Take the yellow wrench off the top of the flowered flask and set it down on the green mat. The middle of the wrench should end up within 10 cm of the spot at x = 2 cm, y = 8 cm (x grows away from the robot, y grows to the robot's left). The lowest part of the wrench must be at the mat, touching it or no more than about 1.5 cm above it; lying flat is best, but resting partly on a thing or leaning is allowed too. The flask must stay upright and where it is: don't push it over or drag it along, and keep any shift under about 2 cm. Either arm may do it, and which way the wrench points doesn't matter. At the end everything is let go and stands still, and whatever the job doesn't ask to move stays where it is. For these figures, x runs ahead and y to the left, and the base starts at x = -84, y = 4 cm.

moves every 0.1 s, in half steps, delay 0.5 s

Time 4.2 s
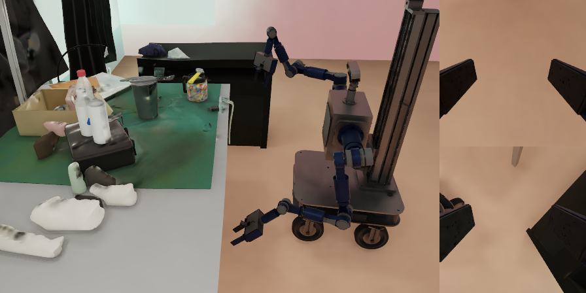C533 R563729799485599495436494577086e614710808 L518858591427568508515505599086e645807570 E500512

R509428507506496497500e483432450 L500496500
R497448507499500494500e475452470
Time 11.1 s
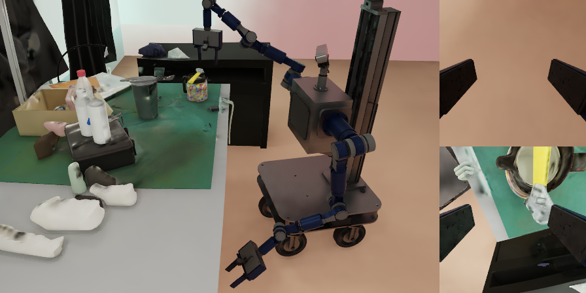C533 R482681741500600499406500533086e537647740 L512858526430568481478505597086e633781559 E474520

hold
hold
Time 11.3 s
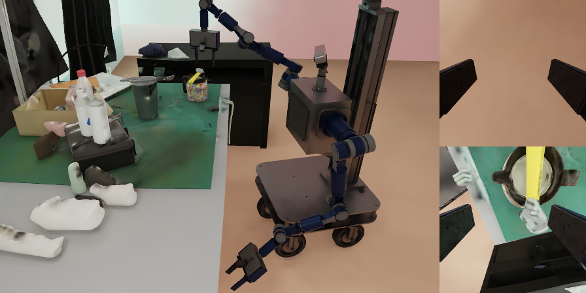C533 R478681737500600499405500531086e533647738 L512858523430568479476505597086e632781558 E474520

hold
hold
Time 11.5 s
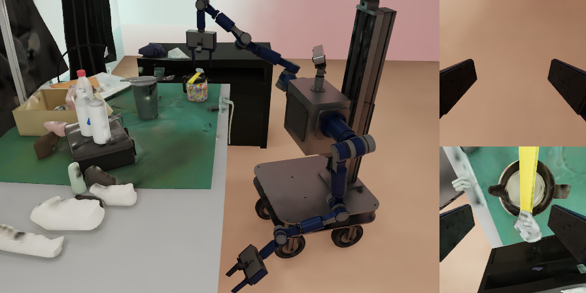C533 R474681733500600499404500529086e530647735 L513858519431568478474505596086e632781557 E474520

hold
R491514498500498500460
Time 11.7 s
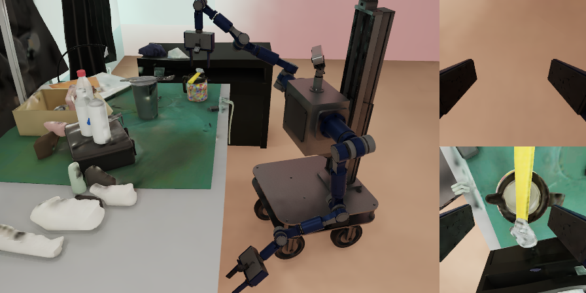C533 R473681731500600499404500529086e528647734 L513858518431568477474505596086e632781556 E474520

R483528497500498500460
R482532500500498500480
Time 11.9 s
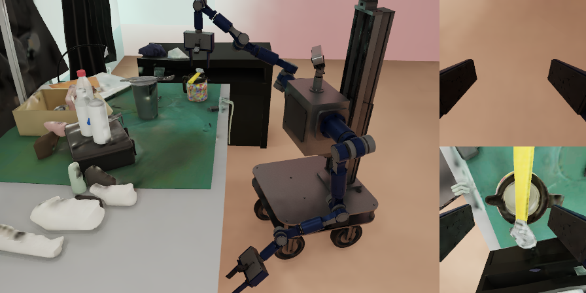C533 R473681731500600499404500529086e528647733 L513858518431568477474505596086e632781556 E474520

R482536500502498500493
R487538499
R494540499
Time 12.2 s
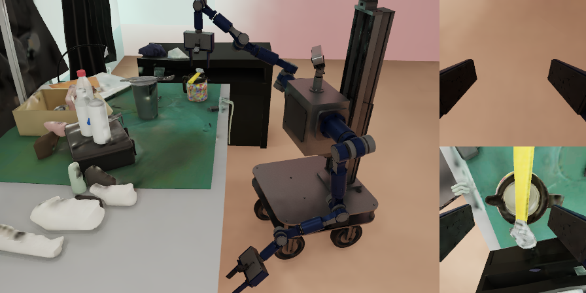C533 R471683731500600499404500528057e527649733 L513858518431569477473505596086e632782556 E474520

R498532500
R500524500
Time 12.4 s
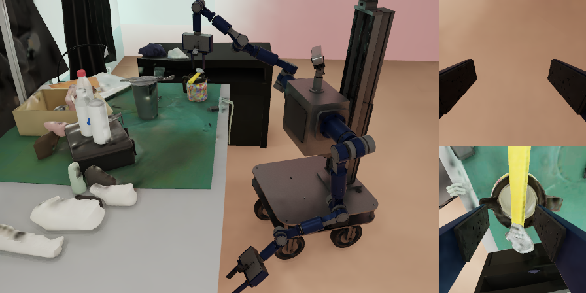C533 R470685731500600499404500528047e527650733 L513858518431568477473505596086e632782556 E474520

R500516500 L502494502
R500510500 L500490502
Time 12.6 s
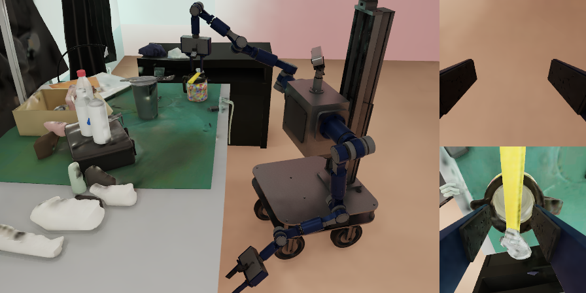C533 R468689731500600500404500527045e526653733 L512858518431568477473505596086e633784556 E474520

R500504500500500500460 L500490502
R500502500500500500460e481532477 L500490500
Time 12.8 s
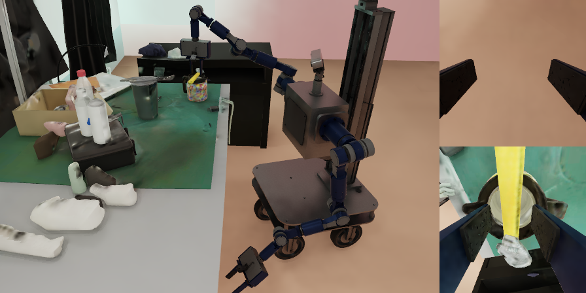C533 R468693731500600500404500527045e525656733 L513859518431568477473505596086e634787555 E474520

R500502500498500500477e481532477 L500492500
R500502498500500500477 L500494502
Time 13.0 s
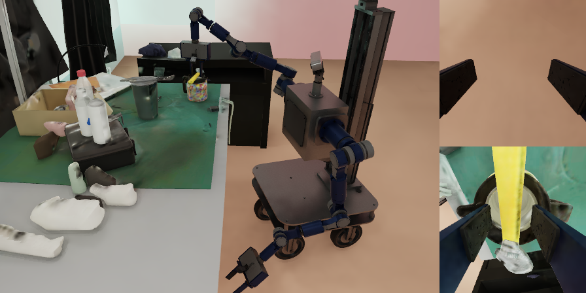C533 R468695731500600500404500527045e525658733 L513860518431568477473505596086e634788555 E474520

R504504497502498500477
R503488495
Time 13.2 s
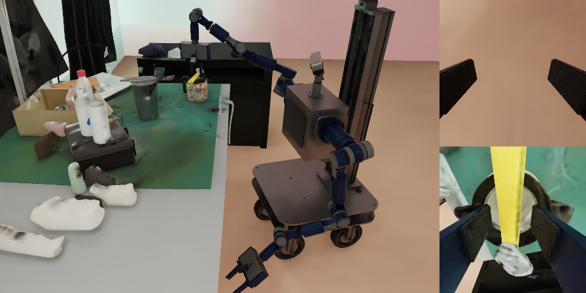C533 R468695731501600500404501527023e524660732 L513859518431568477473505596086e634788555 E474520

R501472494e505464505
R497456464e504448489 Le480452514
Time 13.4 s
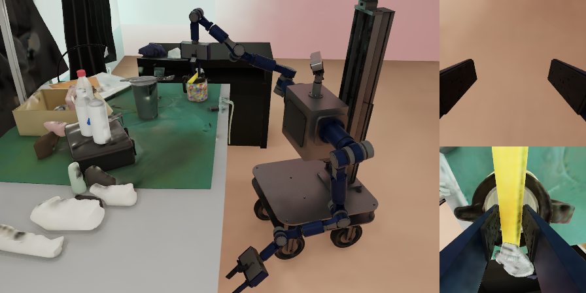C533 R467695731500600500404500527024e523661730 L513859518431568477473505596086e635788554 E474520

R494446434499500504490e504444469 L498494498
R493464457499498496490
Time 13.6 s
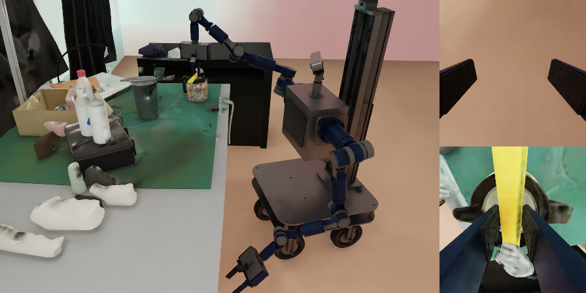C533 R467695731500600500404500527024e524660731 L513859518431568477473505596086e635788554 E474520

R491468459501498494490
R491460438500500502490 L503514505
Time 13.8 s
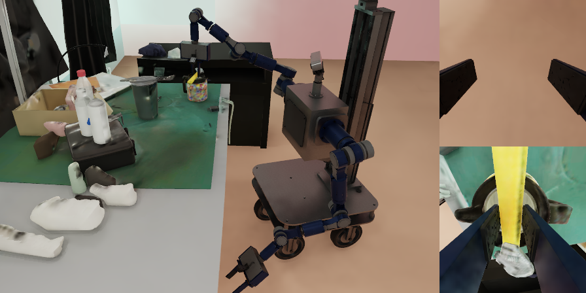C533 R468692730500600500404500527024e525656731 L513859518431568477474505596086e634786555 E474520

R493470458501498496490 L501514506
R496490491501498494490 L500516508
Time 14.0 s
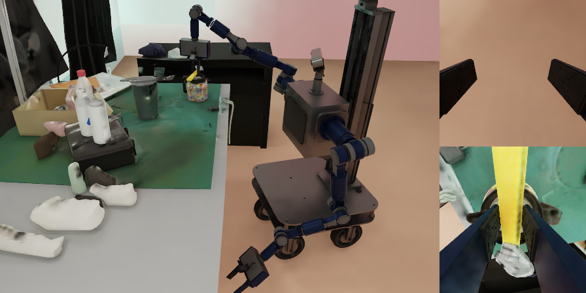C533 R467687723498600500404498527024e526650730 L513857518431568477473505596086e633782556 E474520

R496498501 L500520512e476480513
L501522514
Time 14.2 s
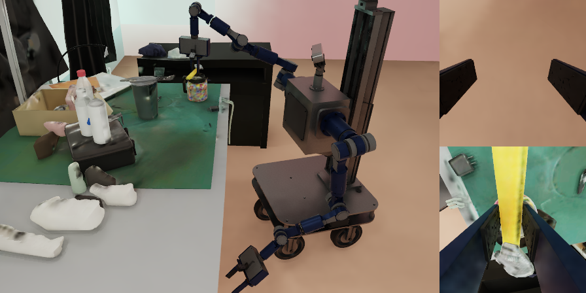C533 R466684720498600500404499527024e526646727 L513856517431568477473506596086e630777557 E474520

L504524509
L502518508
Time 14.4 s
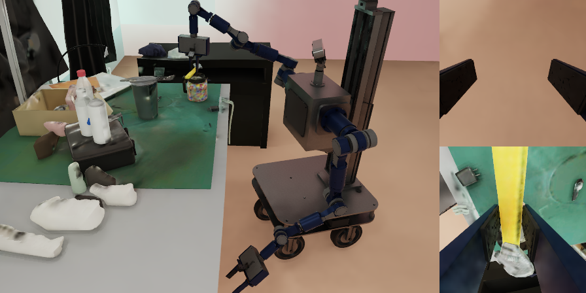C533 R466680713499600500404499527024e526641725 L513856516431568476473506596086e627770559 E474520

L501512504
L500508502
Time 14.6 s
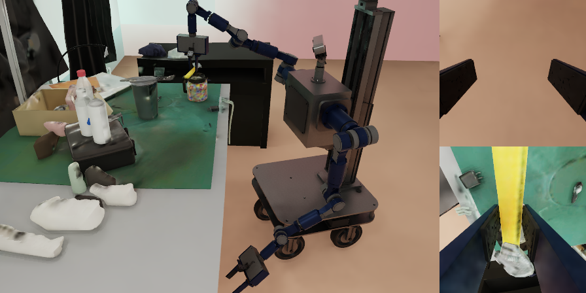C533 R465680713500600500404500526024e525640724 L512855517431568476472505596086e626769560 E474520

L500504502
hold
